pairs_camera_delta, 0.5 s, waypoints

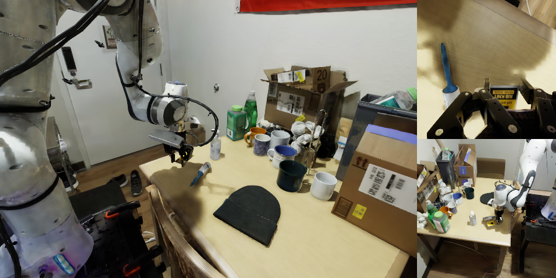R -132 101 904, -6 87 49, -88 -27 39, 47. Camera 579, 2 -88 -47

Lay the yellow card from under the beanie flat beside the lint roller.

position x=-9 y=+30 z=+11 rotation rx=-1.0 ry=-1.4 rz=-2.7 grip=-40
